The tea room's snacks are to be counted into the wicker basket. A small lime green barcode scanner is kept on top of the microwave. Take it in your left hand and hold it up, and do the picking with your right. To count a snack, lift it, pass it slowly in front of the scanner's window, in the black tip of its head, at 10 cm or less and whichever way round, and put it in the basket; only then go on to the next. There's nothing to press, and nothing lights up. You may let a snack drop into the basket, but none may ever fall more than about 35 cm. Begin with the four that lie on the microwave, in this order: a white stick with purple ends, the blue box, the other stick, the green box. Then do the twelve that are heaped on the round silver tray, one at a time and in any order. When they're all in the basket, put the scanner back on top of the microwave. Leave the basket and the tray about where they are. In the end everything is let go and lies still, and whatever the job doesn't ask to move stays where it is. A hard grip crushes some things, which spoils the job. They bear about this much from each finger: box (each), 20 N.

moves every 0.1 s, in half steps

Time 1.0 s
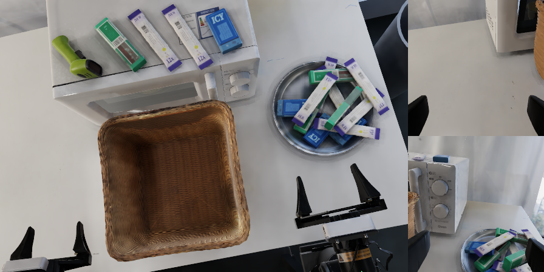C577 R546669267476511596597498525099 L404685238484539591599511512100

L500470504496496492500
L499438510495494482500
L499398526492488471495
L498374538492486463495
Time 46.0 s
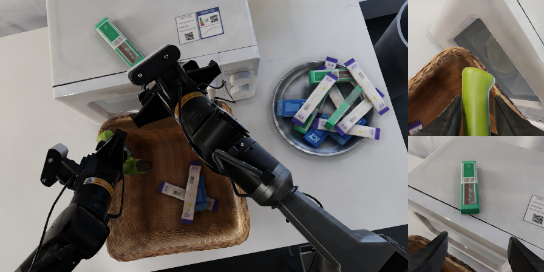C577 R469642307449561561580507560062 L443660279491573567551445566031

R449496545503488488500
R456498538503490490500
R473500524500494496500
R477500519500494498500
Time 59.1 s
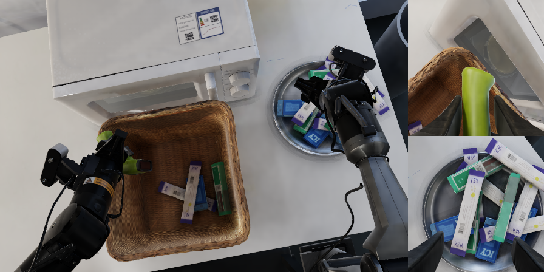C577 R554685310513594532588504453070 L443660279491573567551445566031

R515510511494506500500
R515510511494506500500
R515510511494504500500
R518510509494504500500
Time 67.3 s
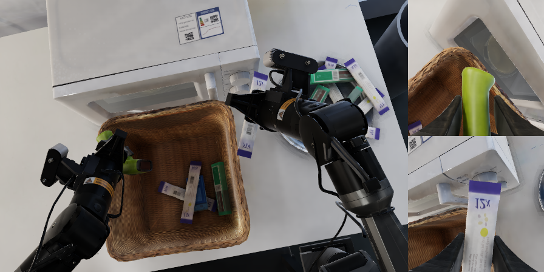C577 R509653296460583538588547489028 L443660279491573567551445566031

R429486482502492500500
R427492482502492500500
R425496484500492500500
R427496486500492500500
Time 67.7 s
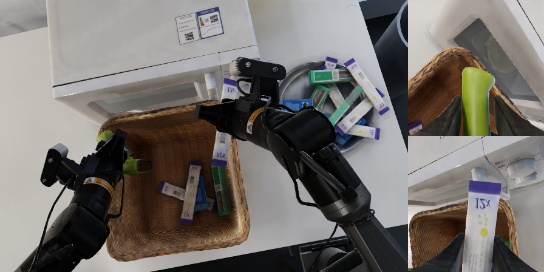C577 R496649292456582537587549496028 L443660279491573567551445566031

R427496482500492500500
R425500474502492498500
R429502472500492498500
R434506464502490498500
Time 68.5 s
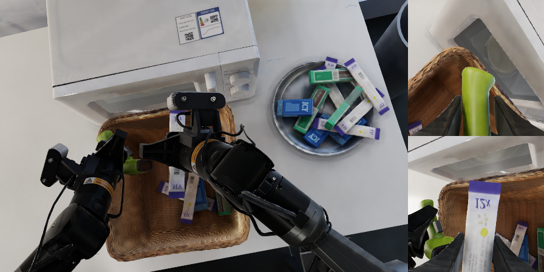C577 R476647277450581531586550509028 L443660279491573567551445566031

R487510483
R493512484
R497510482
R499506480
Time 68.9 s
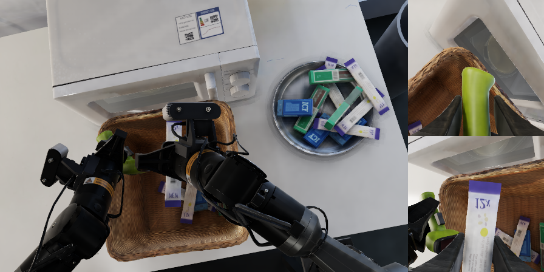C577 R475648274450581531586550508028 L443660279491573567551445566031

R501504480
R501504478
R505514476
R508522472
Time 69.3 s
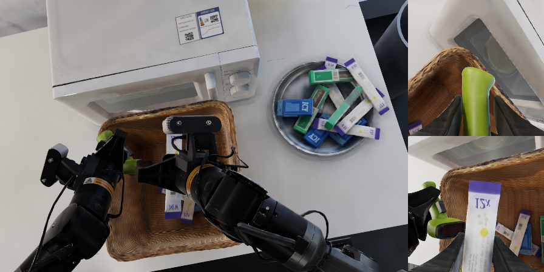C577 R475648269450581531586550508028 L443660279491573567551445566031

R517542477
R525556483
R518544493504502500516
R508524502504500502516
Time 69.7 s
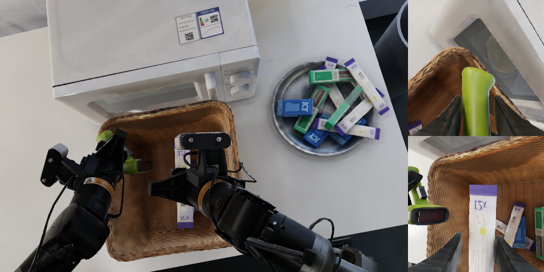C577 R478655265451581531587549508039 L443660279491573567551445566031

R500508506504500502509
R500504506
R500506504
R500506504
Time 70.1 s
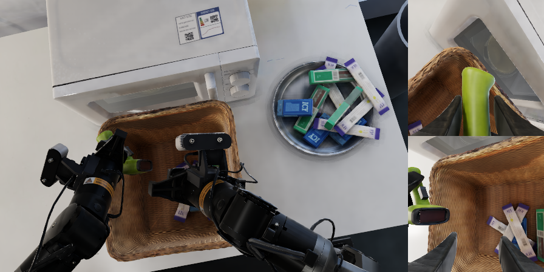C577 R478655265450581531586550508043 L443660279491573567551445566031

R525514517502496494516
R552522531503494490516
R570526538503490488508
R572526536501488488500
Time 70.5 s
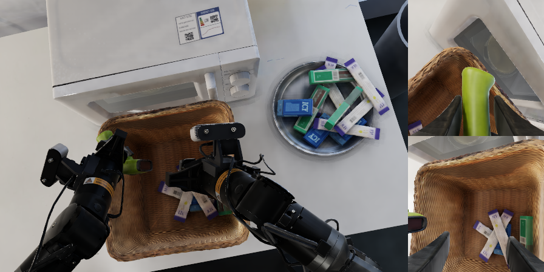C577 R486658270453582532588546513058 L443660279491573567551445566031

R574526534501488488500
R574528532499488488500
R576530530497488488500
R576530530497486486500
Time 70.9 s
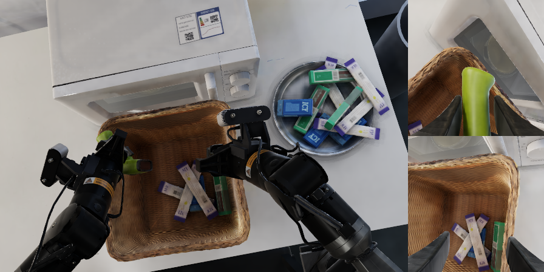C577 R499662277456585531590540518058 L443660279491573567551445566031

R574530530497486486500
R575530528497486488500
R574530530497488488500
R573532528497488488500
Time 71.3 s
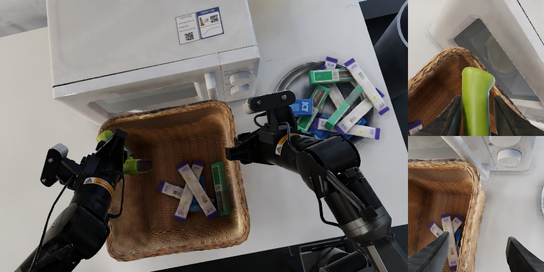C577 R512665284460587530591533525058 L443660279491573567551445566031

R572534530495486488500
R572538530493486488500
R572540530493486488500
R572538532495488488500
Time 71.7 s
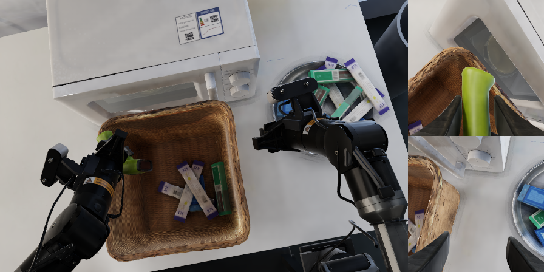C577 R525669290465590528592526531058 L443660279491573567551445566031

R572534532495488488500
R570532534495488490500
R570530536495488490500
R570528538497488490500
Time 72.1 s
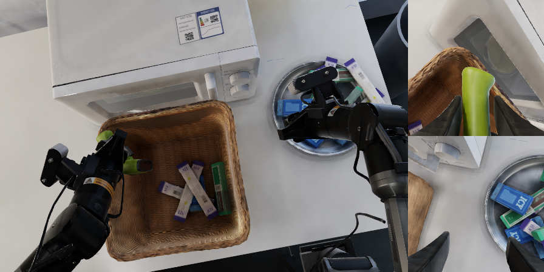C577 R536674295470592526591520536058 L443660279491573567551445566031

R570528536497488490500
R572528536497486490500
R574530536497486490500
R574530536497486490500
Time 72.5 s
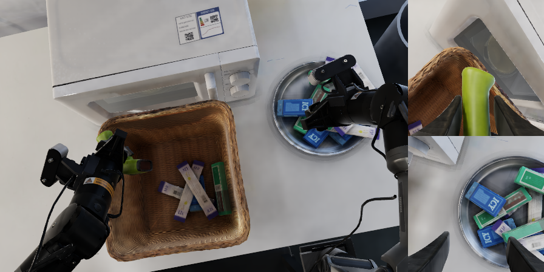C577 R549678302474593524590514542058 L443660279491573567551445566031

R576530536497488488500
R576530536497488488500
R576530536497488488500
R576530538497488490500
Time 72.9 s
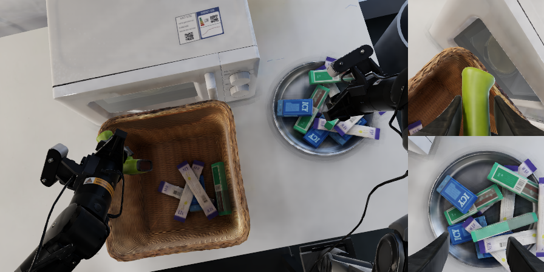C577 R561683309479595523587507548058 L443660279491573567551445566031

R572528536497488490500
R562526530496490492500
R553522523496492492500
R533516512496496496500
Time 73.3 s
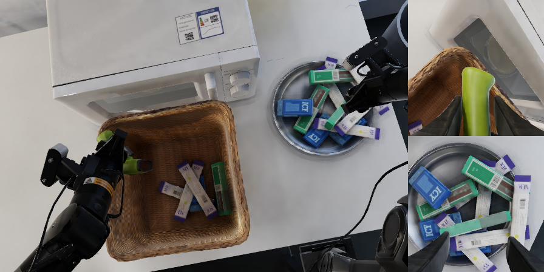C577 R570686314483596522585503552058 L443660279491573567551445566031

R527514512496496496500
R525514511
R525514511496496498500
R524512507
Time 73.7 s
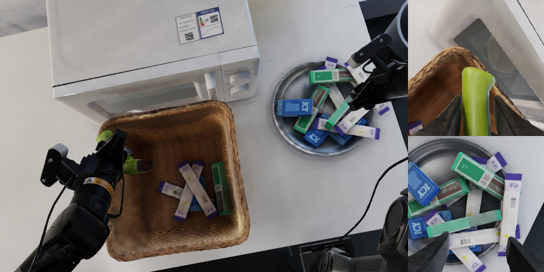C577 R574687316485596522584501554058 L443660279491573567551445566031

R522512507496498498500
R520512505
R518512505496498498500
R520512505
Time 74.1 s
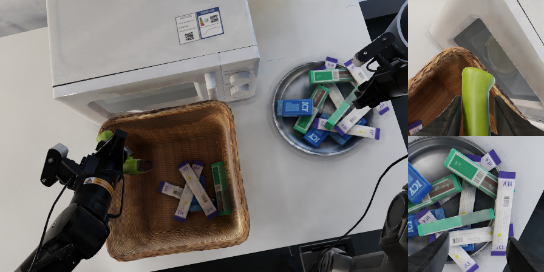C577 R577688317486597522583500555058 L443660279491573567551445566031

R514510503
R510508503
R506506500
R504506500
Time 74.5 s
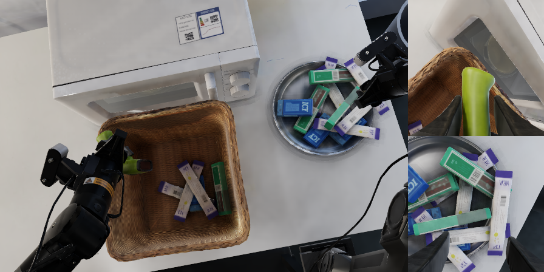C577 R578689318486597522583499556058 L443660279491573567551445566031

R504506498
R504506498
R504506498
R502504498
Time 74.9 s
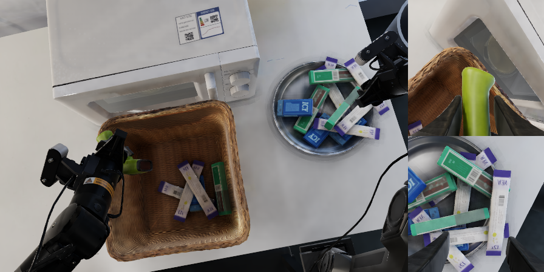C577 R579689318486597522583499556058 L443660279491573567551445566031

hold
hold
hold
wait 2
R503522518506498502495
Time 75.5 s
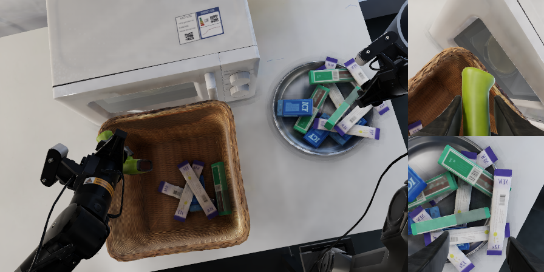C577 R579690318486597521583500556058 L443660279491573567551445566031

R508546539510498505495
R508546541510498507494
R507552548514500507494
R507554556516500507494
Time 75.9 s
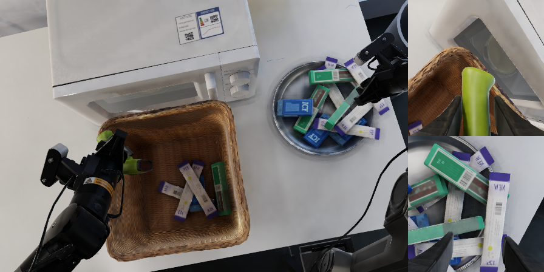C577 R580698323483596523582501557049 L443660279491573567551445566031

R507550556518500507495
R503546546514500505500
R500542536510502503500
R496536530508502500500
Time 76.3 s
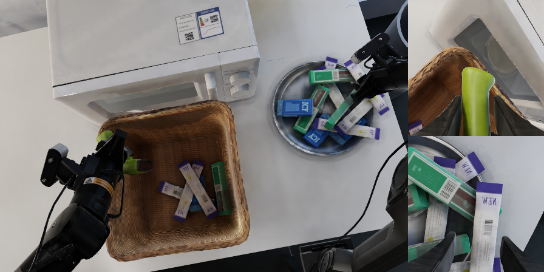C577 R581707329480594527582501558046 L443660279491573567551445566031

R493534524506502500500
R491528520506502500500
R491524516
R489516511504500502495
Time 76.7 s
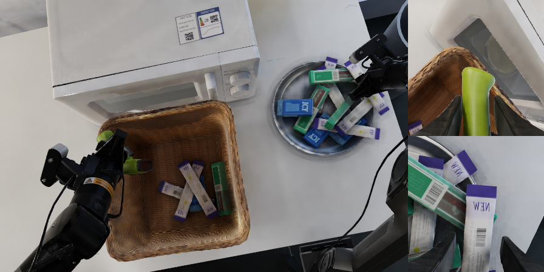C577 R582712331481594529582499557045 L443660279491573567551445566031

R490510507504500502495
R490506503502500502494
R492502504502500500494
R492504502502502500494
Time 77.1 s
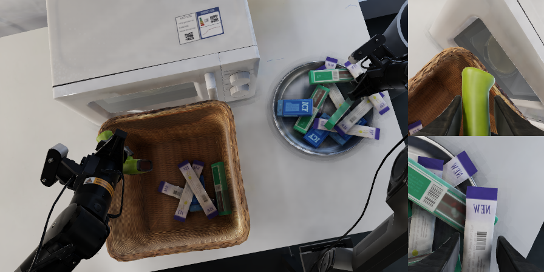C577 R581712331480594529582499557037 L443660279491573567551445566031

R492504502502502500494
R492502502502502500494
R494500502502500500494
R498500502502500500494
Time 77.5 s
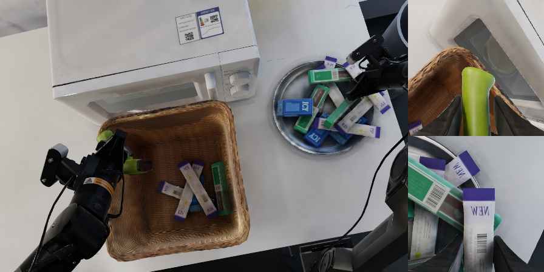C577 R580713331480593530582499557029 L443660279491573567551445566031

hold
hold
hold
hold
R502484498500500500495
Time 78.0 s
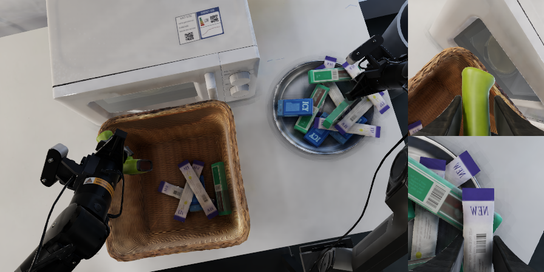C577 R580713331480593530582499557028 L443660279491573567551445566031

R506468494500500500507
R506444492
R505422490
R489402483500500502500
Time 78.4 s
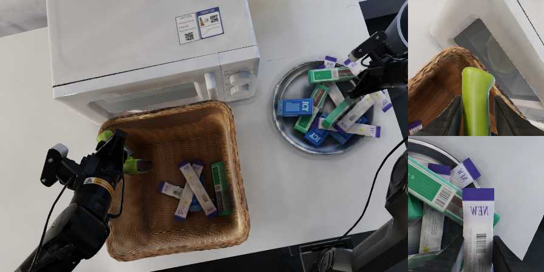C577 R580706331480593531582499557028 L443660279491573567551445566031

R477390477502500504500
R458404470502500506500
R444422463502498506500
R434440458502498508500
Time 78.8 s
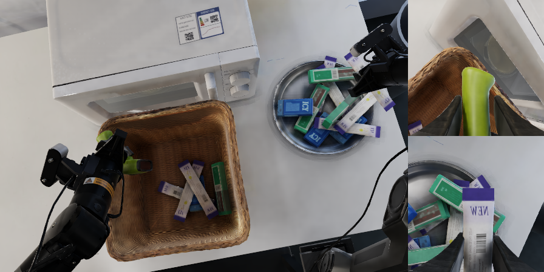C577 R574692327478592533582499557028 L443660279491573567551445566031

R430448454499498510500
R432448456501500512500
R430446458501500512500
R430446458501500512500
